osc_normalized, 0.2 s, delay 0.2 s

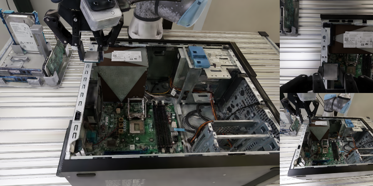R 397 -184 215, -5 0 -100, 6 100 0, 37. Camera 719 -130 462, -64 12 -76, 10 99 7

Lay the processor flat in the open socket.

[0.141, 0.201, -0.211, 0.000, 0.000, 0.000, 1.00]
